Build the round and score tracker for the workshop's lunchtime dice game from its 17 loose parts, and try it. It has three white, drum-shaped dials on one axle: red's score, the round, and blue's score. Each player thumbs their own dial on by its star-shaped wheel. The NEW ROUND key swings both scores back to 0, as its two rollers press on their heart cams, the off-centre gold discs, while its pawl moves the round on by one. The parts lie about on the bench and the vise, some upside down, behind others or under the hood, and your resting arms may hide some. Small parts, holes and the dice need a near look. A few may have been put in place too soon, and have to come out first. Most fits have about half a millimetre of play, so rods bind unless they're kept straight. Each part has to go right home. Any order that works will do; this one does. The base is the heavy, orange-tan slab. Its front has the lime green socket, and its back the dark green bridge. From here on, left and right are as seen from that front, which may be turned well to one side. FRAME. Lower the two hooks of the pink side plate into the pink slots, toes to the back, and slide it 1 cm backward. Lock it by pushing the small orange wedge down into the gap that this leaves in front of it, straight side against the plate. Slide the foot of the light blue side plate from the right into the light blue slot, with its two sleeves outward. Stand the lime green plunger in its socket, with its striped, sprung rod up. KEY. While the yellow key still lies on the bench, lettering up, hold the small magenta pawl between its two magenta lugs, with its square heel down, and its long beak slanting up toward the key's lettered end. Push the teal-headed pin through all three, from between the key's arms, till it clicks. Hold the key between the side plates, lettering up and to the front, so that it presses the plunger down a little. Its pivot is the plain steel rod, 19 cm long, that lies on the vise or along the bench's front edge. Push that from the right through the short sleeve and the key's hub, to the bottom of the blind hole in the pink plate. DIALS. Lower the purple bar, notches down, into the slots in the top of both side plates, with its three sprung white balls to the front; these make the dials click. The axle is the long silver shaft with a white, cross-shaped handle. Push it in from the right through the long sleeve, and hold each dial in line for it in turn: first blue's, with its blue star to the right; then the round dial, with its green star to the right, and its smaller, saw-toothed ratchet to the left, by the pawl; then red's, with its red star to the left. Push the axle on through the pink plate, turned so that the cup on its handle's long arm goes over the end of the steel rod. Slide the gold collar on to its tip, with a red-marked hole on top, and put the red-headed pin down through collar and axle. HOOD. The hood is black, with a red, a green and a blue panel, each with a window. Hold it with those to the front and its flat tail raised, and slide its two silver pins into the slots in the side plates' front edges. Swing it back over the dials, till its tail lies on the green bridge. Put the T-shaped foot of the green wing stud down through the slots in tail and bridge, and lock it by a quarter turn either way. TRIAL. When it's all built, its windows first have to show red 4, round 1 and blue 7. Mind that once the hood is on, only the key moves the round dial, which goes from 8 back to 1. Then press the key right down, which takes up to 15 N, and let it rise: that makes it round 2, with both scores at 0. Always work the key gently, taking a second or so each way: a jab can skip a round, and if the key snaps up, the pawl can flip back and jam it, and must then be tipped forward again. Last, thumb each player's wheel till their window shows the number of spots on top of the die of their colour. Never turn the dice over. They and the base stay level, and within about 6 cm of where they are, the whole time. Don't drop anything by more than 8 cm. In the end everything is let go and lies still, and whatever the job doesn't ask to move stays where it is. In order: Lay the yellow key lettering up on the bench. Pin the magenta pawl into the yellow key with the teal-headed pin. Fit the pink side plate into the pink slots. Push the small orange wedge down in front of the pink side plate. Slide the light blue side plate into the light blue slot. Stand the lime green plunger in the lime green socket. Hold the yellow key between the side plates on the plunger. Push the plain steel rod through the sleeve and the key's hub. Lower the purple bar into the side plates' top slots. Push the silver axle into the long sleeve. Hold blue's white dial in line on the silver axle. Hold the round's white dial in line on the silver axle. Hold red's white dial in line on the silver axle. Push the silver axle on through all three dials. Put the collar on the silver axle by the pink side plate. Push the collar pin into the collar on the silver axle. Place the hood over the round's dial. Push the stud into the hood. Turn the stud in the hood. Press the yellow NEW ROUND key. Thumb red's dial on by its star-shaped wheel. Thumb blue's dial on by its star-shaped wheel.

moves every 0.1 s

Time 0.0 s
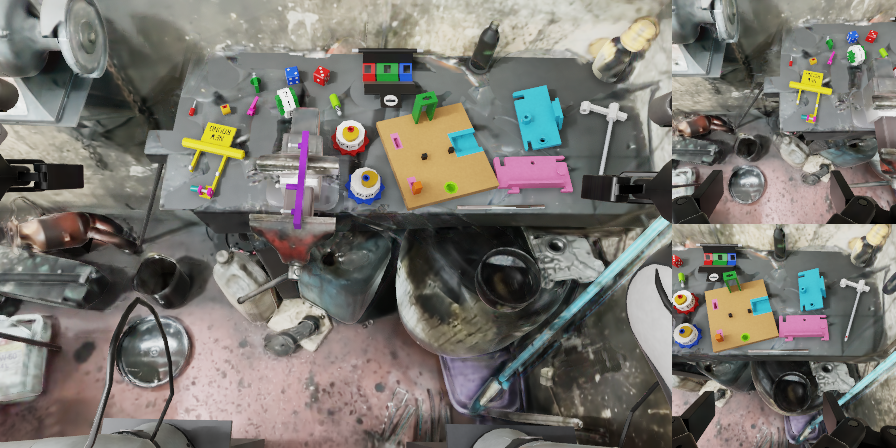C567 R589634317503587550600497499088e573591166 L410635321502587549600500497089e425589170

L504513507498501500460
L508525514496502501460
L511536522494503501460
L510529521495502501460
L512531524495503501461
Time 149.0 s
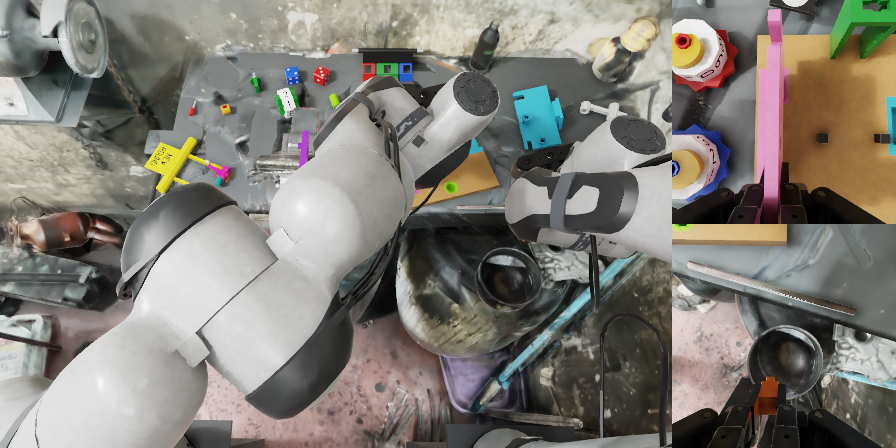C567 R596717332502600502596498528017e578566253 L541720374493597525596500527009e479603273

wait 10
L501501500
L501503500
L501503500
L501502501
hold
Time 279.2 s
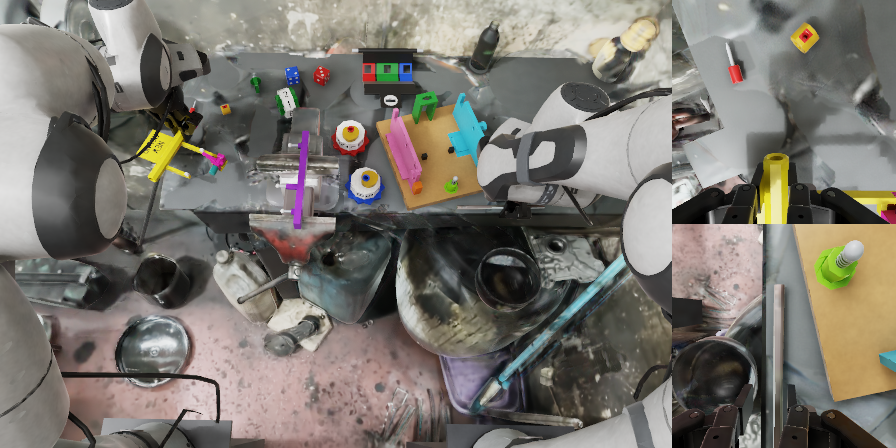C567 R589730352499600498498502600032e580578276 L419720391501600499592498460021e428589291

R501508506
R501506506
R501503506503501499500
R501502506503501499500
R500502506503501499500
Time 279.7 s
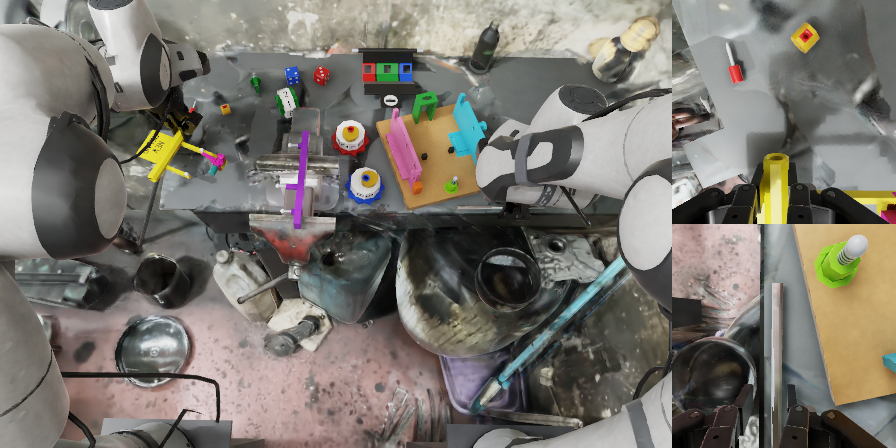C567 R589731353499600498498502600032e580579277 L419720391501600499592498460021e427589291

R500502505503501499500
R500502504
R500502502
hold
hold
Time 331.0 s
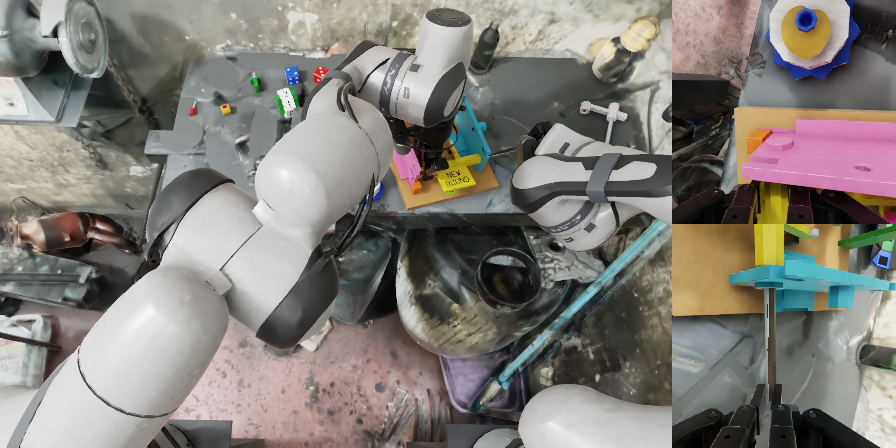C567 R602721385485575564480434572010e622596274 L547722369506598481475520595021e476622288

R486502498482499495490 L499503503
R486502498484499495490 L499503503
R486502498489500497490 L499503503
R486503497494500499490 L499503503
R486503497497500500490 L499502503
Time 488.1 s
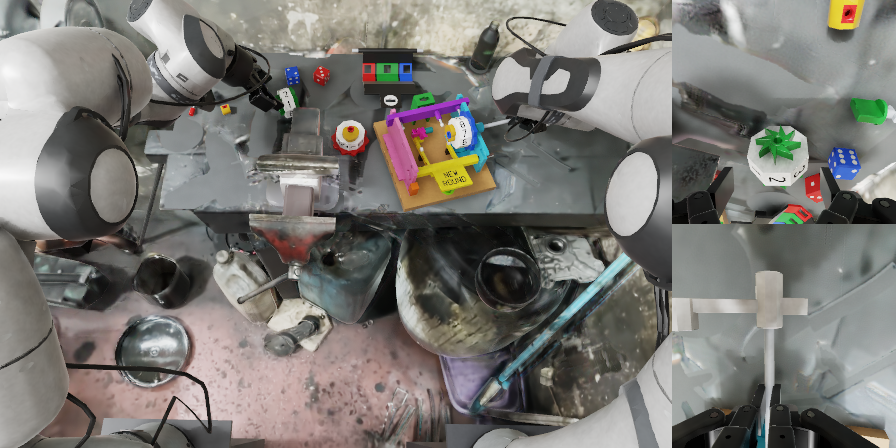C567 R596714399498598519526519405008e584587286 L468717416548586519463500593075e425602300

hold
hold
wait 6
L501502499
L502504500
L504507501
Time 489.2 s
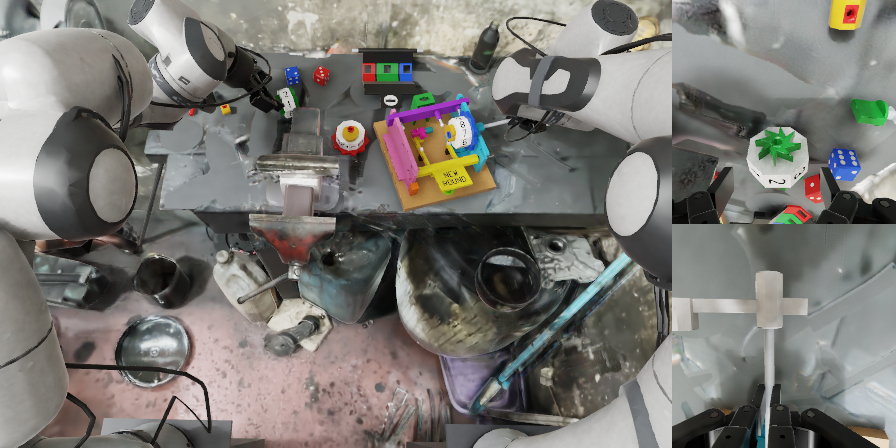C567 R596714399498598519526519405008e584587286 L468717415548585520462499593074e425602300

L505509502
L505510503
L505511504
L505511505
L506511506
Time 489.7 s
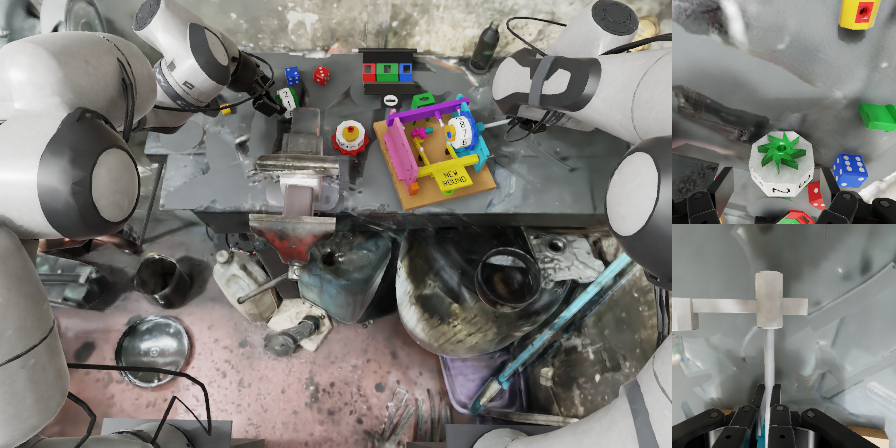C567 R596714399498598519526519405008e584587286 L469720415548585520462500593074e425603301

L507511507
L507511508
L507511509
L507511509
L508510510
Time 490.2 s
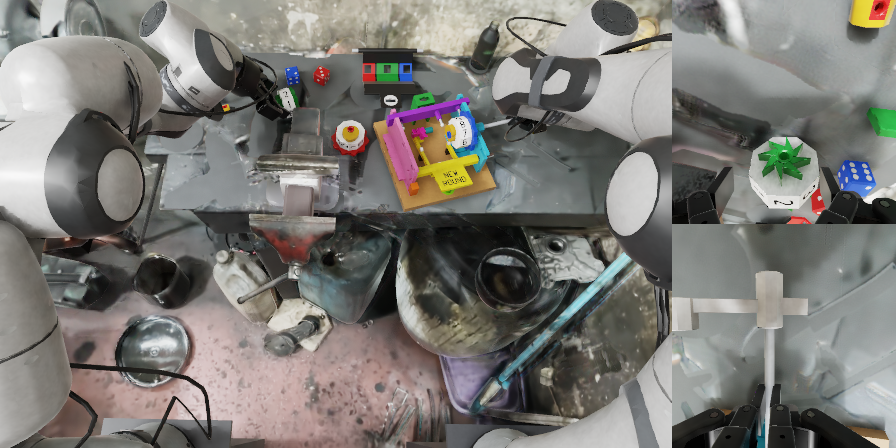C567 R596714399498598519526519405008e584587286 L470723415548585520462500593074e425605302

L508510510
L508510510
L507510510
L507511510
L507511510
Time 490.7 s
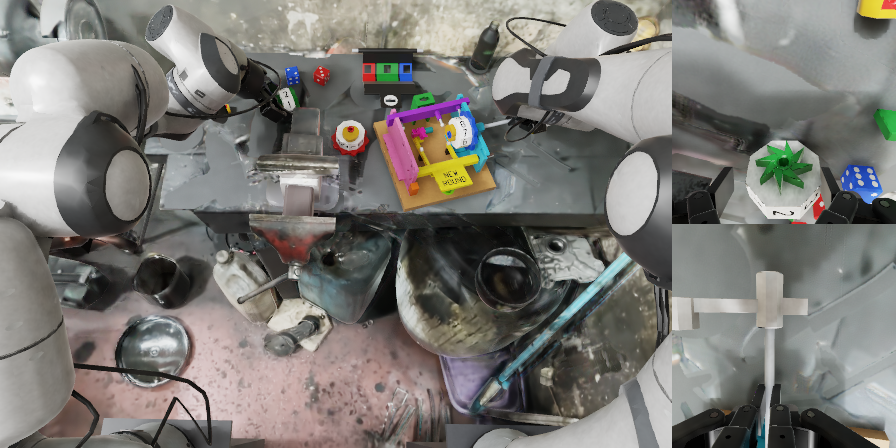C567 R596714399498598519526519405008e584587286 L472726415548585520462500593074e426607303

L506509510
L505506509
L504504509
L503503508
L503502508
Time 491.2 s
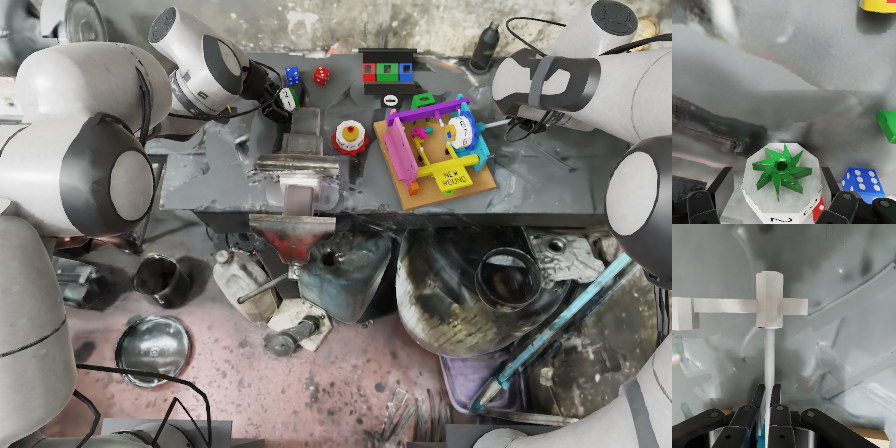C567 R596714399498598519526519405008e584587286 L473727416548585520462500593074e426609304

L503503507
L503503506
L501503504
L499503502
L498501501
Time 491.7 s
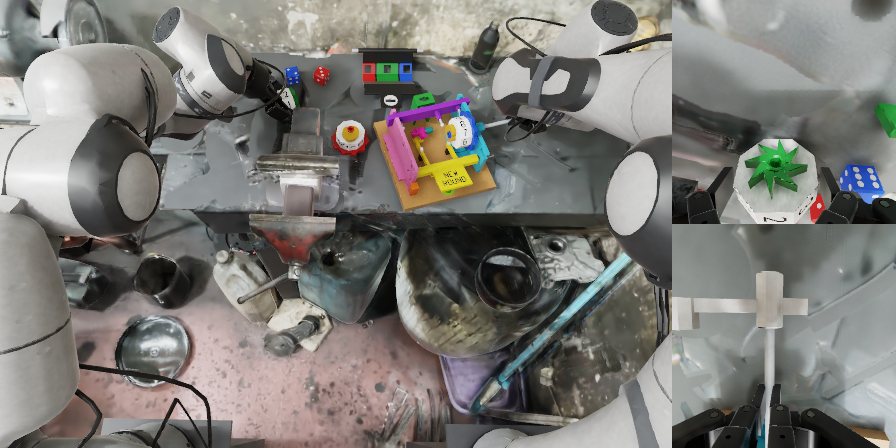C567 R596714399498598519526519405008e584587286 L474728418548585521463499593074e427610305

L497500500
L498499499
L499499498
L500499498
L500499498
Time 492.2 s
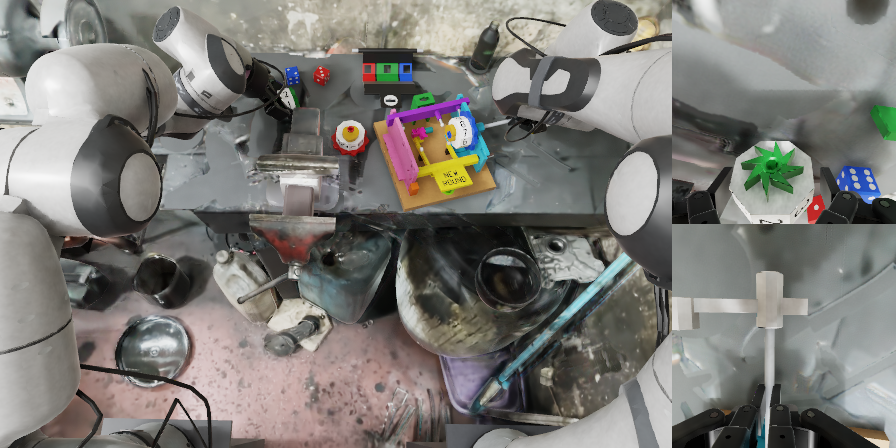C567 R596714399498598519526519405008e584587286 L474728418548585521462499593074e427611305

L500499498
L499499498
L499499498
L499499498
L499499498
L499499498
L500499498
L500499498
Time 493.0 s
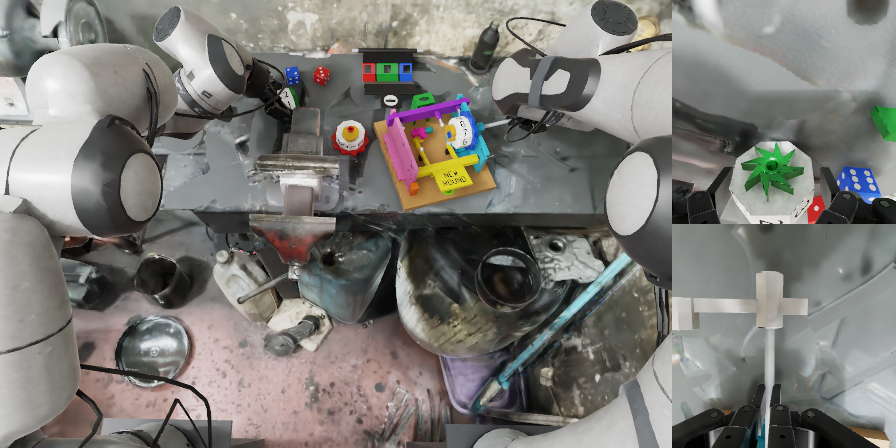C567 R596714399498598519526519405008e584587286 L474728418548585521462499593074e427611305

L500499498
L500499498
L500499497
L500498497
L500498497
L500498497
L500499497
L500500497
L499500498
hold
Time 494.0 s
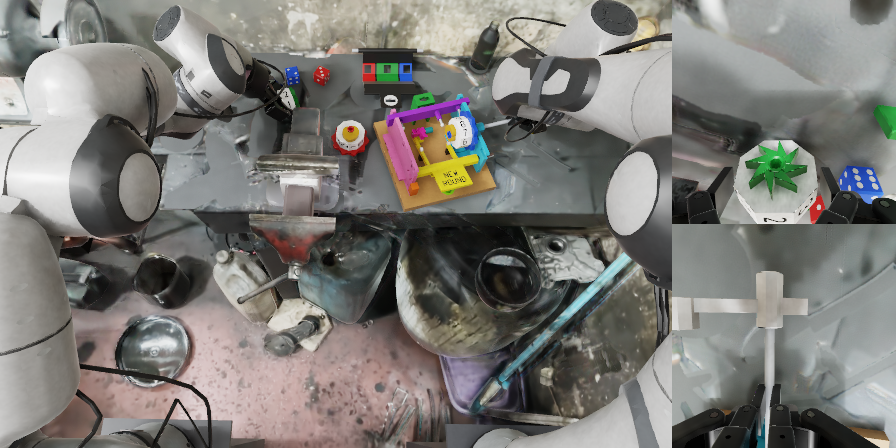C567 R596714399498598519526519405008e584587286 L474728417548586520462499593074e427610304

hold
hold
hold
L500500500500500500460
L500500500500500500460
L501500500500500500460
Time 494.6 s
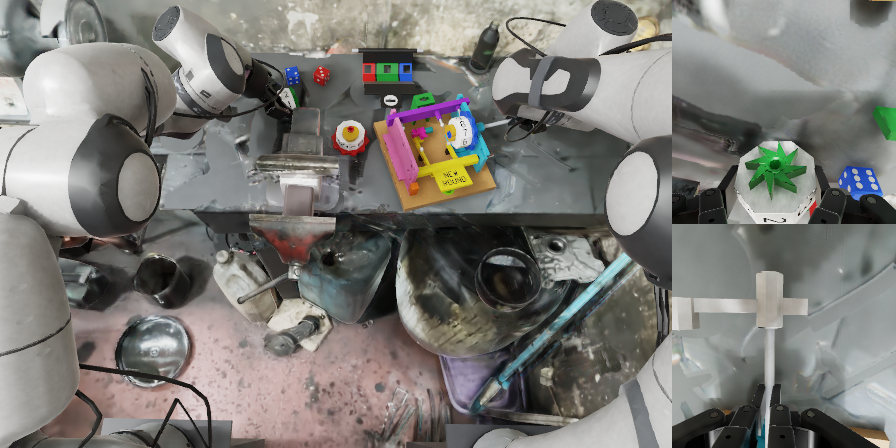C567 R596714399498598519526519405008e584587286 L473728417548586520462499593063e427610304

L501500500500500500460
L501500500500500500460
L501500500500500500460
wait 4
L501497501
L500493502
L499480501
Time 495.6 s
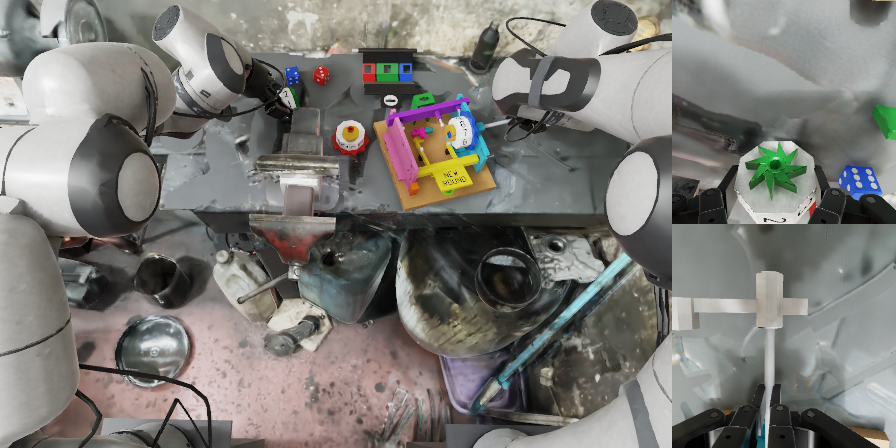C567 R596714399498598519526519405008e584587286 L473727417548586520462499593063e427609304

L497468501
L496459500
L493455499
L493467497
L494482497
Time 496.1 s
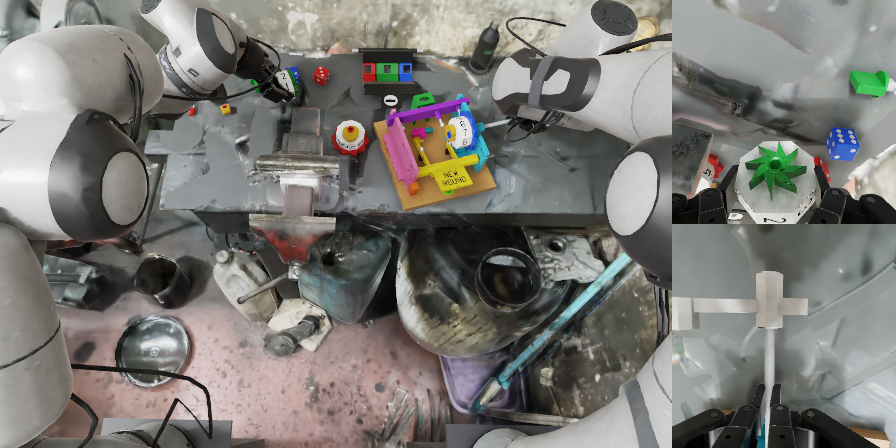C567 R596714399498598519526519405008e584587286 L473713419548585521462499593063e427603301

L495495496
L497502497
L497504499
L497502500
L498500502
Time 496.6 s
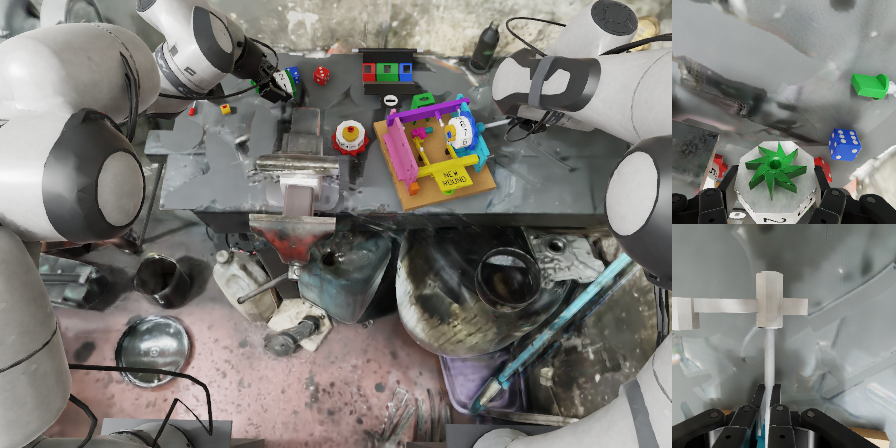C567 R596714399498598519526519405008e584587286 L472713417548586520462500593063e427601300

L499500502
hold
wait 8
L504486503501501500490
L508472504502502499490
L519458503502503499490
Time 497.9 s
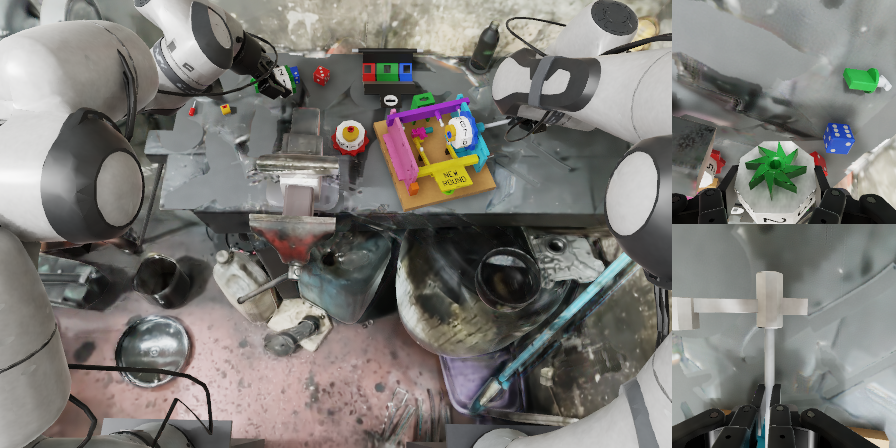C567 R596714399498598519526519405008e584587286 L473709419548585521463498593063e427601299

L529449500502504498490
L543446495502504498490
L553448490501504497490
L554459487500503498490
L551468486499503498490
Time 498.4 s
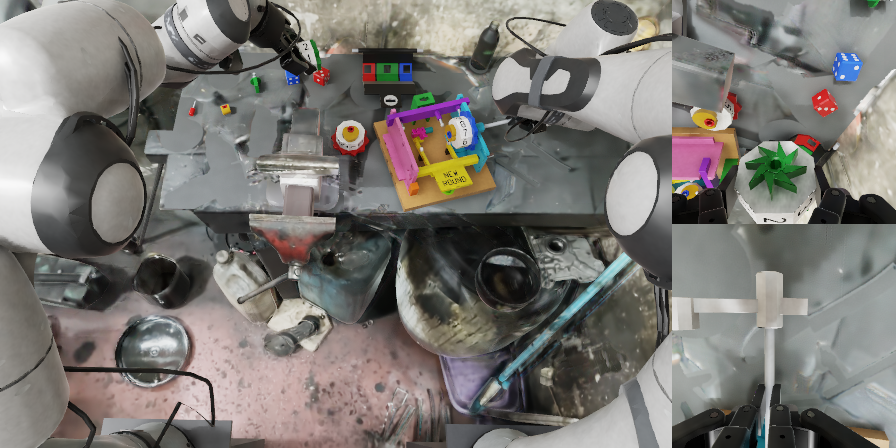C567 R596714399498598519526519405008e584587286 L488691418551583521468496595063e431595295

L546476486498502498490
L532485489
L532487489498501499490
L535487487498501499490
L541485485497502498490
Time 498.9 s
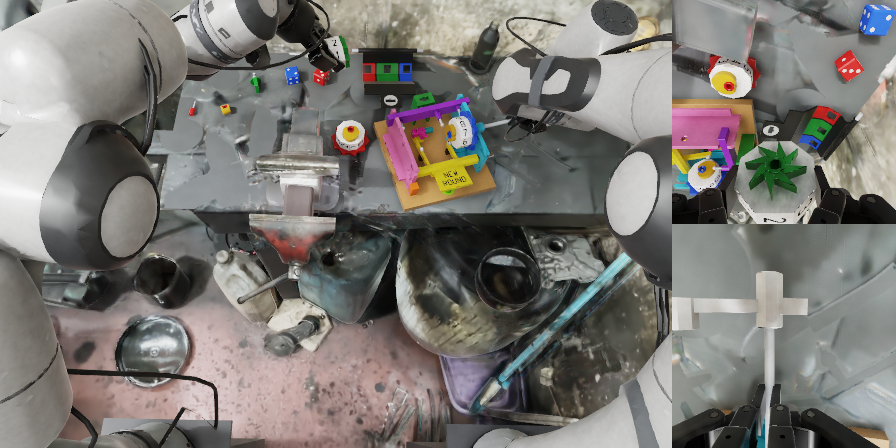C567 R596714399498598519526519405008e584587286 L502685414553583518471498596063e435593293

L535487487498501498490
L536488486497501499490
L537490485497501499490
L542489483497502499490
L534491486498501499490
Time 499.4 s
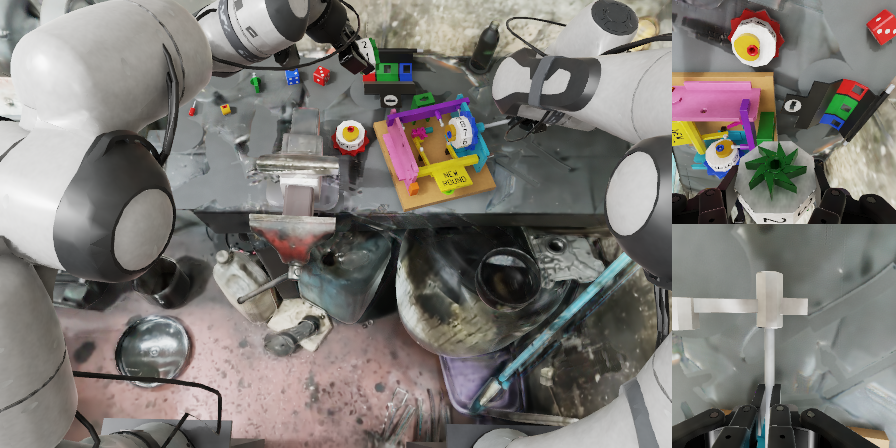C567 R596714399498598519526519405008e584587286 L516681409555582515474500596063e439593292

L535493484497501499490
L537495482497501499490
L541496480496501499490
L534497484497501499490
L535499483497501499490
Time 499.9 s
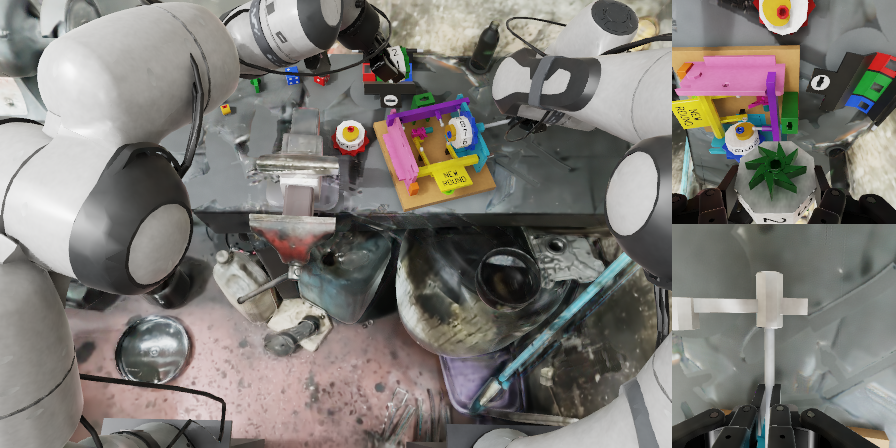C567 R596714399498598519526519405008e584587286 L529679402556582511476503597063e444593290

L537502482496501499490
L541505480496501499490
L535505485497500499490
L536510485496500499490
L536515485496500499490
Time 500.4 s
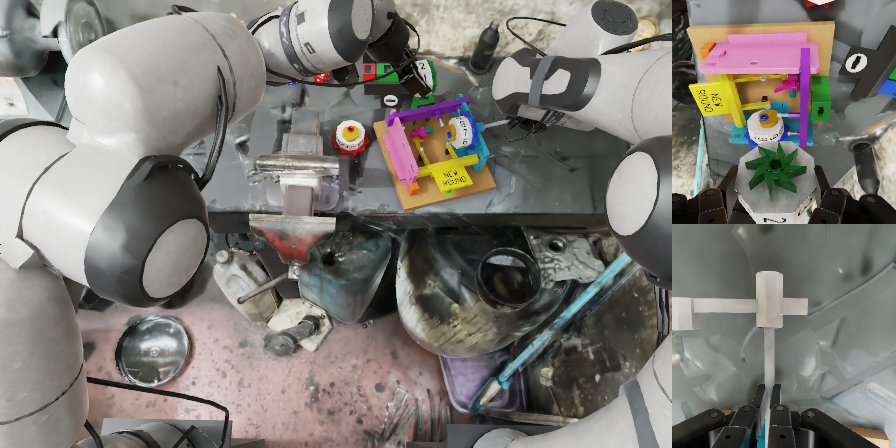C567 R596714399498598519526519405008e584587286 L541680394556582507478507597063e448593289

L539520483496500500490
L533517487497499500490
L531523489497499500490
L526527492497498500490
L523530494497498500490
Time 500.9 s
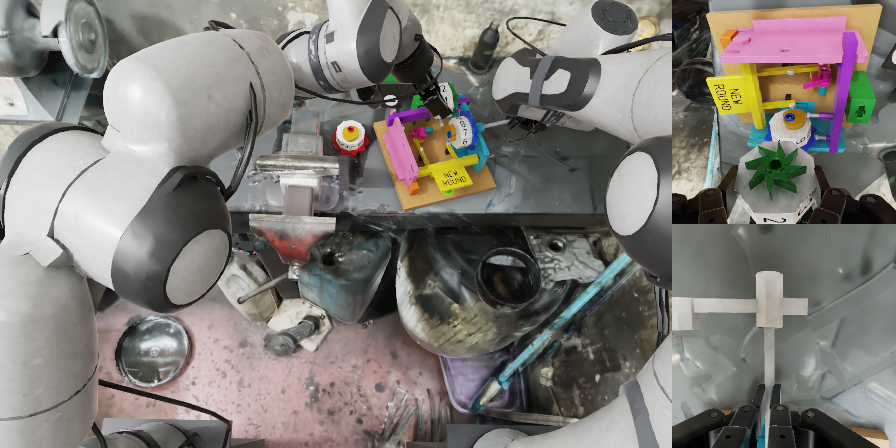C567 R596714399498598519526519405008e584587286 L551687386555584501479512597063e452596290

L522529496498497500490
L518526500499497500490
L514522503500497500490
L510519505501497500490
L507516506501497500490
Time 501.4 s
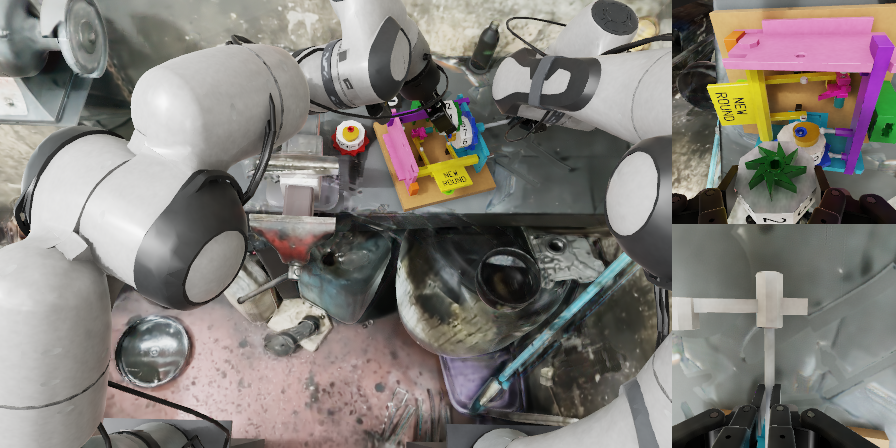C567 R596714399498598519526519405008e584587286 L554695384554584499479515597063e455600291

L507515506501497500490
L507514506501497500490
L507514506501497500490
L508514506501497500490
L508512506502497499490
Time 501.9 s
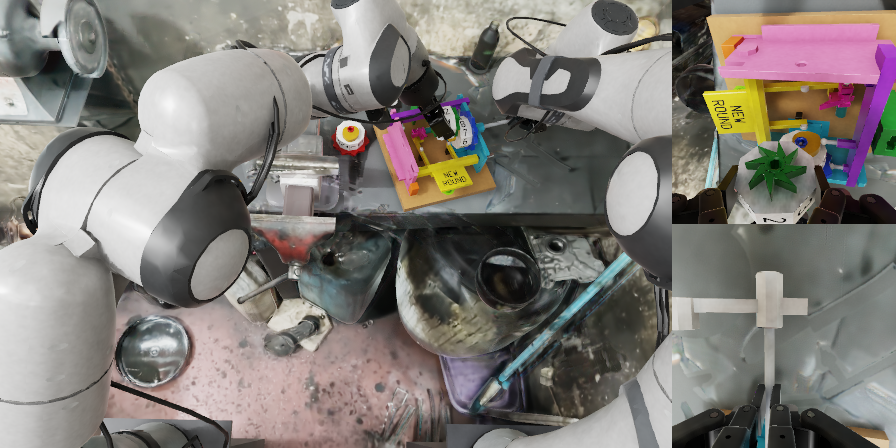C567 R596714399498598519526519405008e584587286 L554699383553585498478516596063e455602292

L507509507502497499490
L507506506502497499490
L507504506502497499490
L507504506502498499490
L507504505
